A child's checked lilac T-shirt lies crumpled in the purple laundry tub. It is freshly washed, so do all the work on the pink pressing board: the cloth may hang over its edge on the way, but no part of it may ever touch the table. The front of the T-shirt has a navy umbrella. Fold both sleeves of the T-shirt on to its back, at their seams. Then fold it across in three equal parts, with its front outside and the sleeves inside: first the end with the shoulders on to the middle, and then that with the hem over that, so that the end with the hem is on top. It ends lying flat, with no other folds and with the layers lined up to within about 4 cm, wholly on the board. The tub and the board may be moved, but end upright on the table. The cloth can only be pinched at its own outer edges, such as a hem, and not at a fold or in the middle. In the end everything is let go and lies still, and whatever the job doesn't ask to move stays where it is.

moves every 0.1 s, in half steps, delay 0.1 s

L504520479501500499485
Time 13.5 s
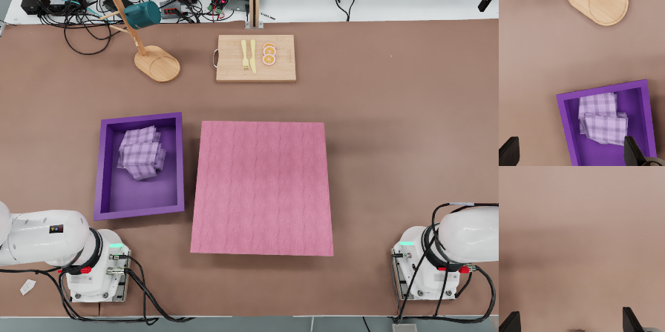C569 R647637398501599484600498498089e640589293 L387639405496600494600504493090e378591293

L509542459506500497485
L512556440507500496485
L514562417508500494484
L511560403511500494486
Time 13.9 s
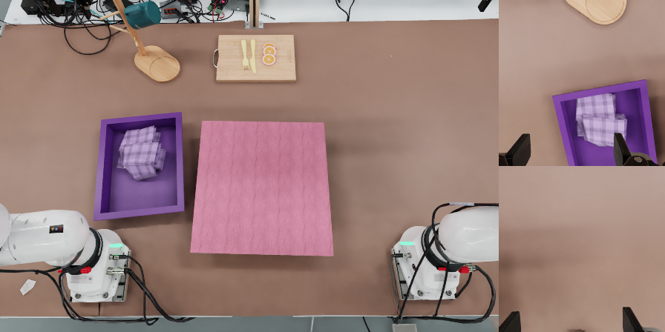C569 R647637398501599484600498498089e640589293 L389645403497600494600503493075e378590289

L508558401512500493486
L508558401511500494500
L507562402508500497500
L510560408506500497500
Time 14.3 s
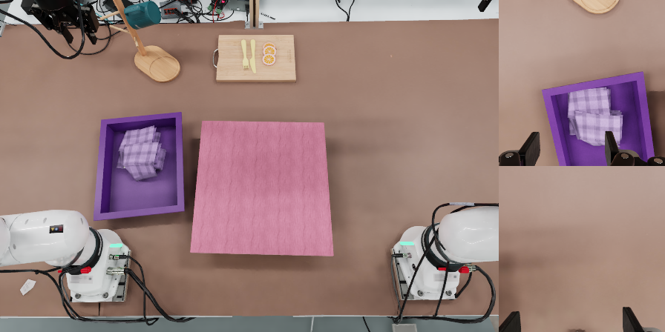C569 R647637398501599484600498498089e640589293 L391655392499600497600501494060e380588275

L513562410506502497500
L516562413506502497500
L516560416506502497500
L514560415507502498500
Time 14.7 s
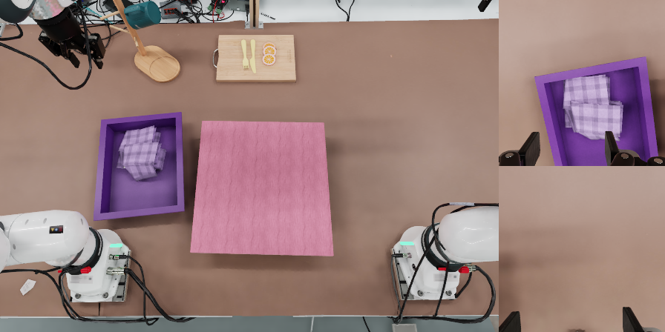C569 R647637398501599484600498498089e640589293 L392665381499600497600501494060e381588264

L516560413507502498500
L516556416507502498500
L517558415507500498500
L517558415508500497500
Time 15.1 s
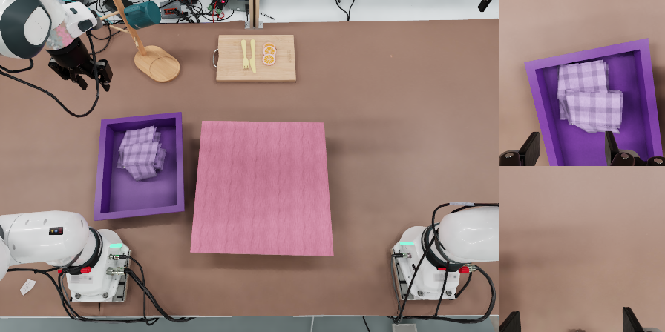C569 R647637398501599484600498498089e640589293 L394675371499600496600501493060e382589255

L517556417508500497500
L517556417508500497500
L516556419507500498500
L515552423508498500500
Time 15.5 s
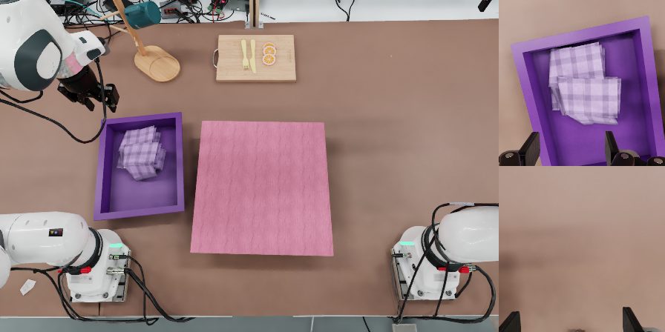C569 R647637398501599484600498498089e640589293 L396685360499600496600500493060e382592246

L511536442508498500500
L511530450508498500500
L510522457508498497500
L512520461508496497500
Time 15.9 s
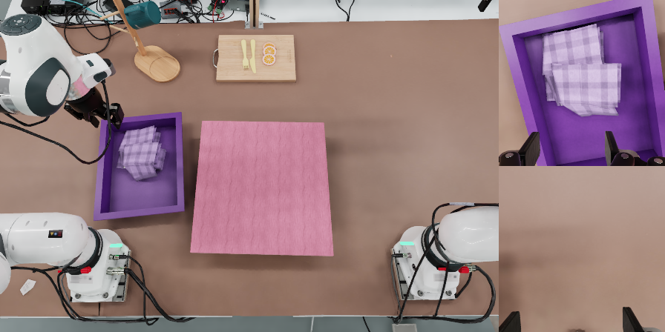C569 R647637398501599484600498498089e640589293 L397692352499600496600501492060e382594239

L510518466507496498500
L510514469507496498500
L511510474508498500500
L511508477508498500500
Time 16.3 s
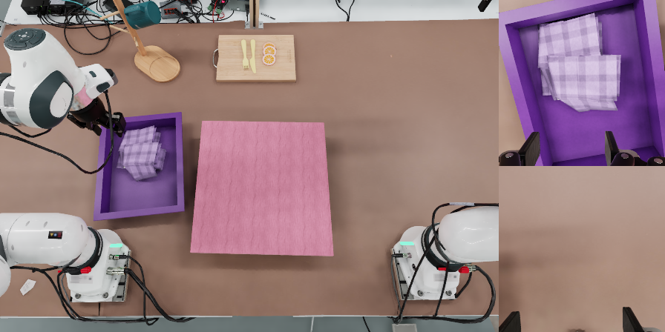C569 R647637398501599484600498498089e640589293 L398696348499600496600500492060e381596236

L509506478508498500500
L509506478508496497500
L509504481508496497500
L509500484508496497500
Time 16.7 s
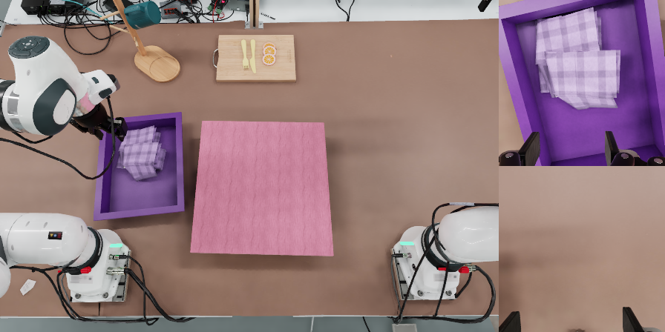C569 R647637398501599484600498498089e640589293 L399698346499600496600501492060e381596234

L508496488507496498500
L507494490507498498500
L507494493507498498500
L507494493507498498500
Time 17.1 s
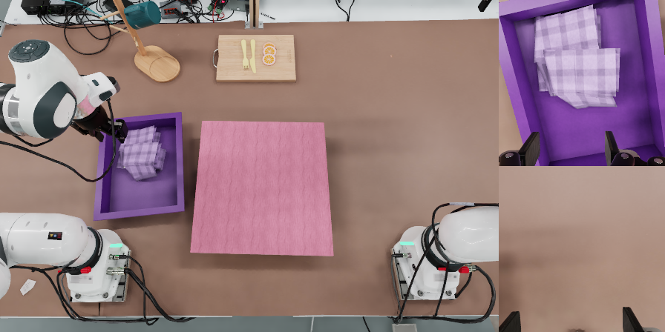C569 R647637398501599484600498498089e640589293 L399699345499600497600500492060e381597233

L507494493507498498500
L505494494507498498500
L503494494506498500500
L500496497
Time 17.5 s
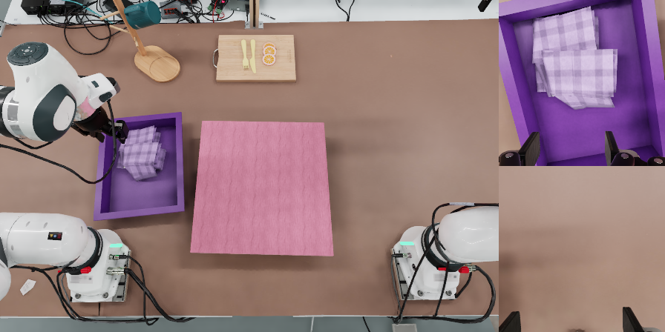C569 R647637398501599484600498498089e640589293 L400698344500600499600500493060e380598231

hold
hold
hold
L503502503
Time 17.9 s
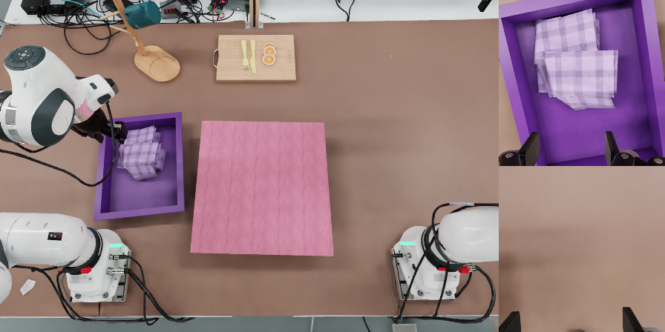C569 R647637398501599484600498498089e640589293 L399697343500600501600500493060e380600228

hold
hold
hold
hold
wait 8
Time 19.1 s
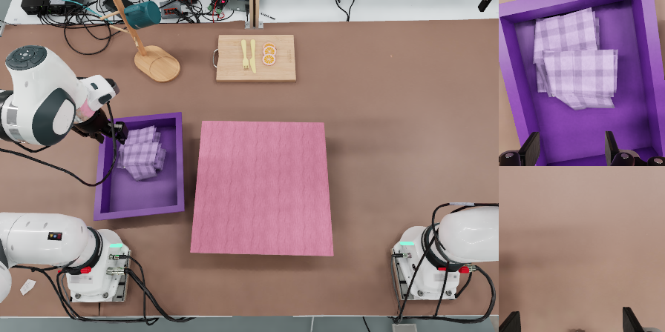C569 R647637398501599484600498498089e640589293 L400698343500600500600500493060e380599229

hold
hold
hold
hold
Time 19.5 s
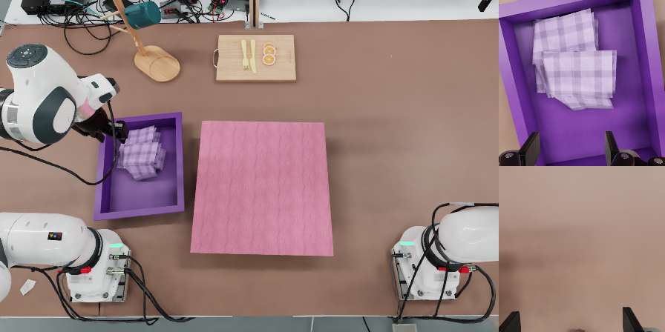C569 R647637398501599484600498498089e640589293 L400698344500600500600500493060e380599229

L494506503500516500491
L490512507499532501491
L486520512497548500483
L482524516497554500491
L478526518496558502483
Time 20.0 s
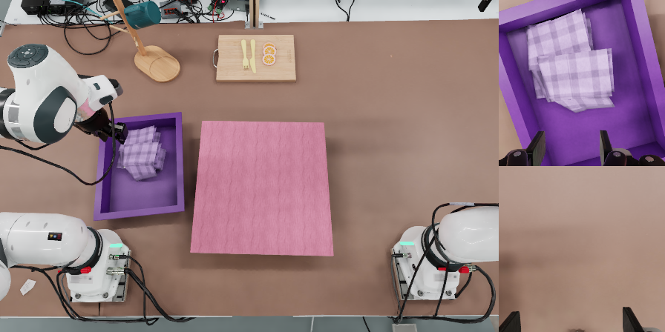C569 R647637398501599484600498498089e640589293 L400699345501600500598499480048e380598231

L475528518496560502491
L476526516497560503485
L477526519497560503492
L477524519497560503493
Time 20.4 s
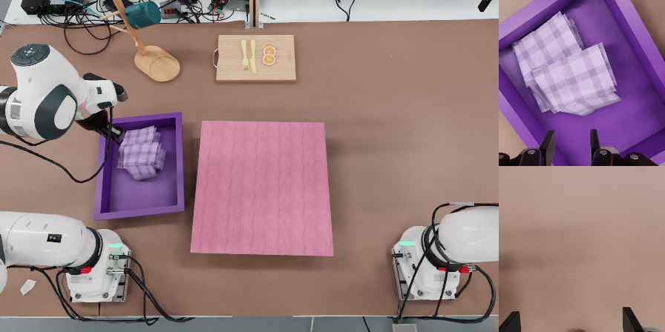C569 R647637398501599484600498498089e640589293 L398703347501600498589498454031e377595237

L477522519497560503500
L477522519497560503500
L477522519497560503500
L477522519496560502500
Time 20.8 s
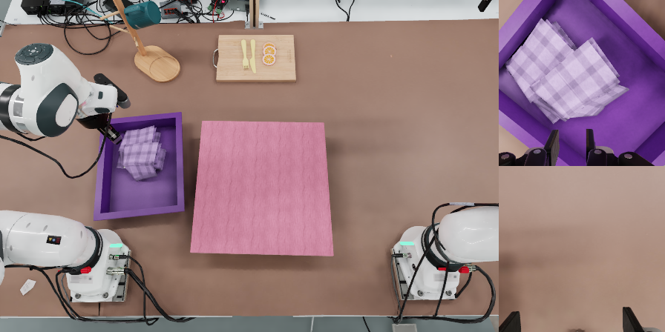C569 R647637398501599484600498498089e640589293 L396706350501600496573497432027e375592243

L477522519496562502500
L478522521496562502500
L478524521499562501500
L478524521497560500500
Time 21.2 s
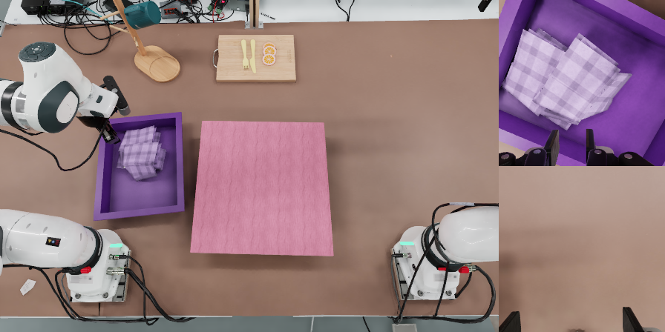C569 R647637398501599484600498498089e640589293 L395709352501600494551495414027e373591248

L477524519497560500500
L477522519497560500500
L475522521497562500500
L475522521497562500500
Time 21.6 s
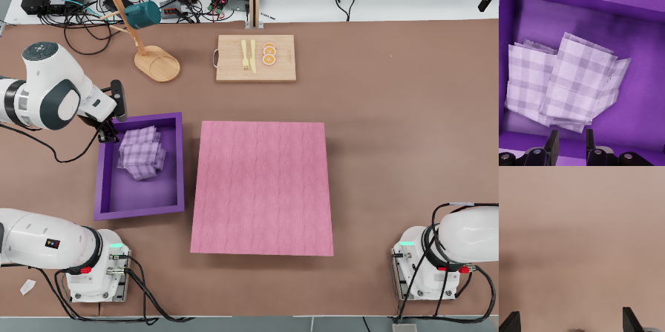C569 R647637398501599484600498498089e640589293 L393713354501600493525493403027e372589254

L477522519497562500500
L477524519497560500500
L478524521497560500500
L478524521497560500500
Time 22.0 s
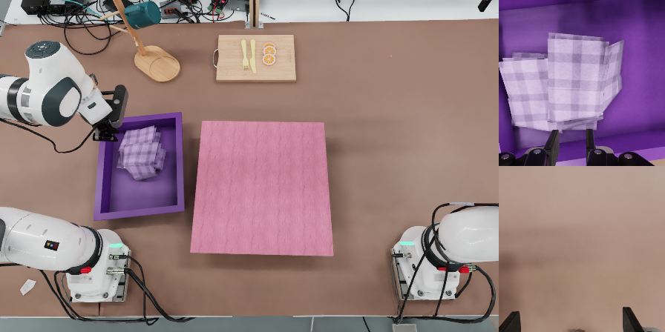C569 R647637398501599484600498498089e640589293 L391716357501600491497491400027e371588260

L475524521497562500500
L475524521497562500500
L475522521499562499500
L477522519499560499500
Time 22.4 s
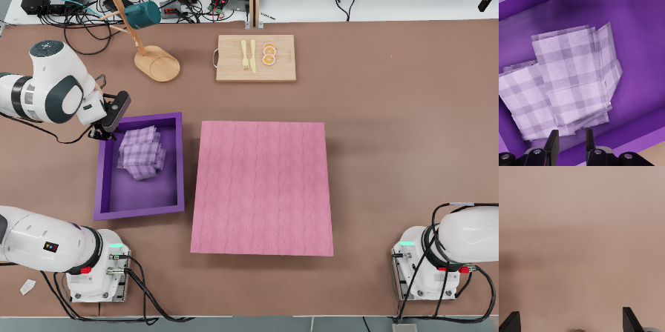C569 R647637398501599484600498498089e640589293 L390719359500599490469490405027e371588266

L477522519499560499500
L475522518497562500500
L475524518496562499500
L477524519497562497500
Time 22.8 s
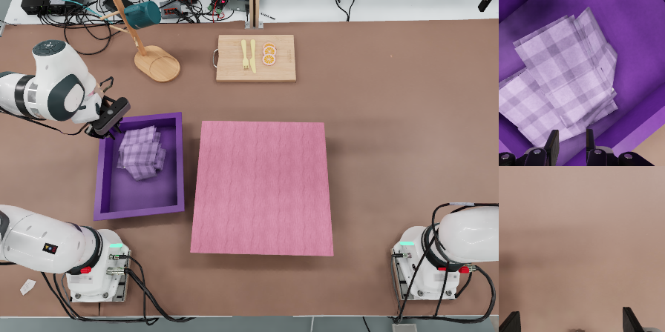C569 R647637398501599484600498498089e640589293 L388722361500599489444491418027e371588271

L475524521497560497500
L475524521497560497500
L475524518497560497500
L477522519497562497500
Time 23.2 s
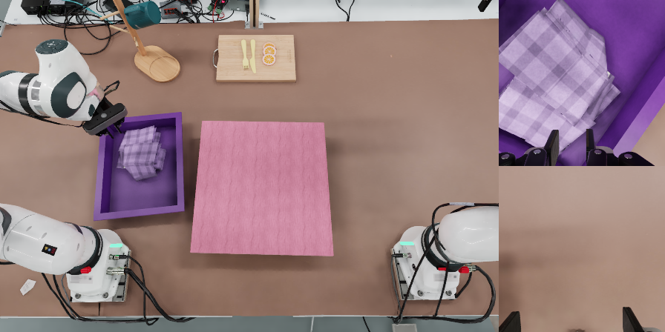C569 R647637398501599484600498498089e640589293 L386726364500599487423492436027e372588277

L477522519497562497500
L477522519497562497500
L477524519496560496500
L475524518496560496500
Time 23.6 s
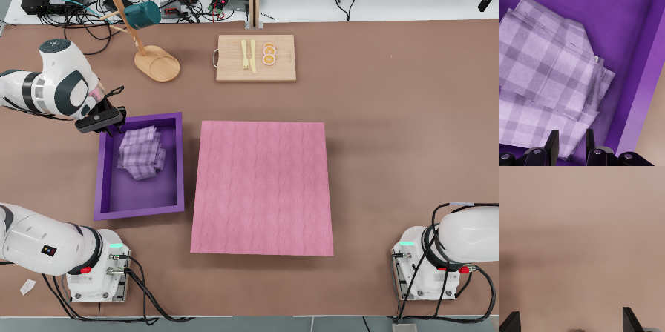C569 R647637398501599484600498498089e640589293 L385729366499599486408493461027e373588282

L476524516497560494500
L482516513498544496500
L485514510500540500500
L488508507499530499500
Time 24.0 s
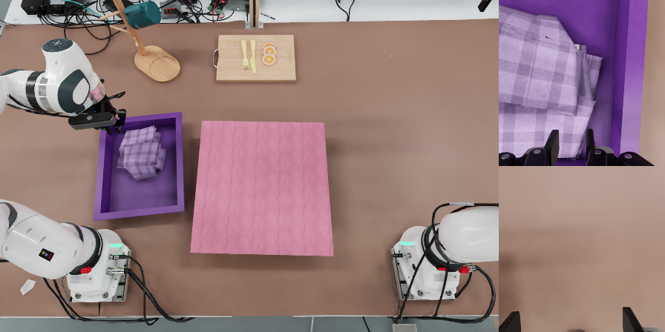C569 R647637398501599484600498498089e640589293 L382732368499599484402496483027e374589287

L488508507497534497500
L489510506497536494500e392518522
L489514503494544492500e369526525
L494518497493550488500e340536528
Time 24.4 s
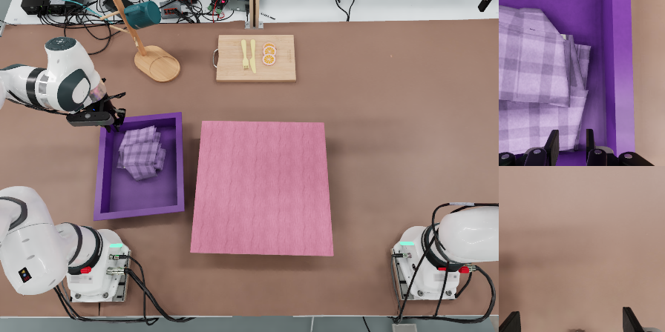C569 R647637398501599484600498498089e640589293 L380732372494599486401493493027e371590290

L501526487488552483500e316548530
L512530476485542481500e331546528
L524532468485526478500
L529524469488514481500
